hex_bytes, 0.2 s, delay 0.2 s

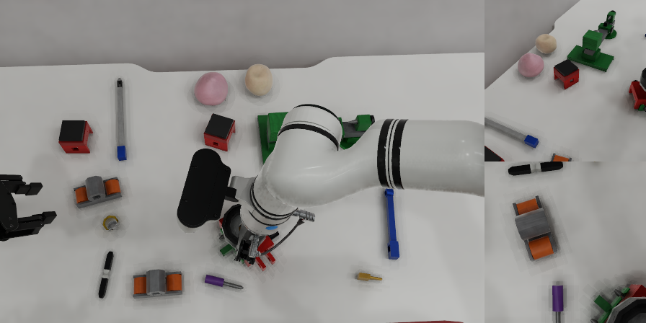R 2 718 221, -17 98 3, 18 0 98, 15. L -274 607 240, 57 74 35, 53 0 -85, 43. Camera 796, 0 90 45, 100 0 0

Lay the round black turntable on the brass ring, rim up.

7F9802822800800800FFF80080080080080080049A
